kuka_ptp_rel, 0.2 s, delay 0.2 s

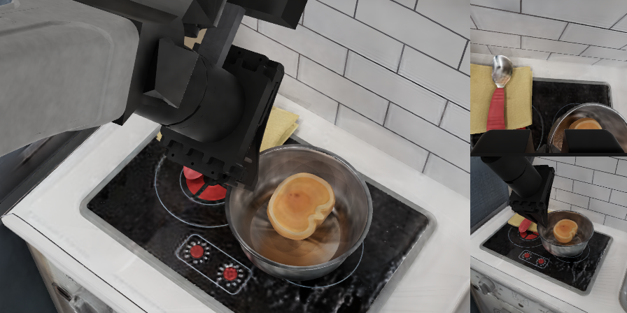R joints 12 100 66 -24 17 2, 391 35 60, 55 -18 -82, 2 -97 23, 5. Camera 102 -170 596, 46 34 -82, 60 -80 0

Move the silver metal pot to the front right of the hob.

PTP_REL {A1 -1.48, A2 -2.60, A3 -3.90, A4 1.80, A5 -0.85, A6 -1.36}
GRIP(0.0)
